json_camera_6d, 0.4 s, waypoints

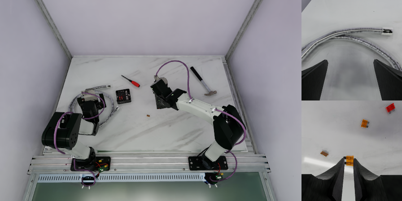R 52 20 969, -18 -8 98, 97 -18 16, 17. L -343 -8 1022, -27 -71 65, 96 -19 19, 84. Camera 945, 1 -50 -86
{"right": {"position": [0.052, 0.020, 0.969], "rotation": [-0.163, -0.981, -0.105, 0.971, -0.178, 0.160], "gripper": 0.017}, "left": {"position": [-0.343, -0.008, 1.022], "rotation": [0.008, -0.679, -0.734, 0.963, -0.193, 0.189], "gripper": 0.084}}

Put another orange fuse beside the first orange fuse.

{"right": {"position": [0.032, 0.052, 0.978], "rotation": [-0.028, -0.994, -0.106, 0.998, -0.034, 0.050], "gripper": 0.000}, "left": {"position": [-0.343, -0.009, 1.022], "rotation": [0.008, -0.678, -0.735, 0.963, -0.193, 0.189], "gripper": 0.084}}
